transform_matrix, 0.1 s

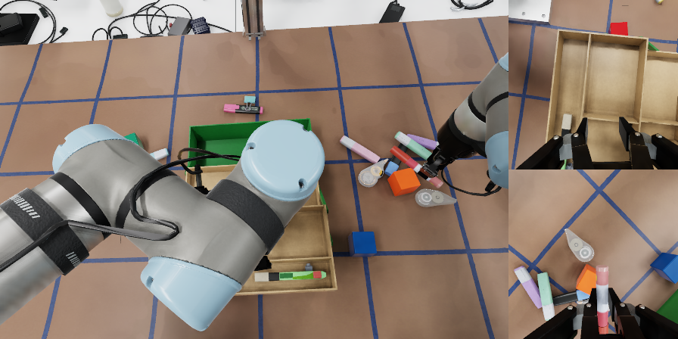R 463 -367 137, -6 7 -100, -69 72 9, 17. L 311 9 213, -1 17 -99, 99 16 2, 43. Camera 183 -30 793, 41 4 -91, -1 -100 -5
right matrix: -0.723 -0.688 -0.057 0.463 -0.691 0.720 0.065 -0.367 -0.003 0.087 -0.996 0.137; gripper: 0.017
left matrix: -0.156 0.988 -0.010 0.311 0.974 0.155 0.168 0.009 0.167 0.016 -0.986 0.213; gripper: 0.043

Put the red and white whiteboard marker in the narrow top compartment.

right matrix: -0.572 -0.818 -0.050 0.418 -0.820 0.571 0.037 -0.282 -0.001 0.062 -0.998 0.195; gripper: 0.000
left matrix: -0.260 0.966 -0.002 0.356 0.957 0.258 0.130 0.109 0.126 0.032 -0.992 0.219; gripper: 0.069
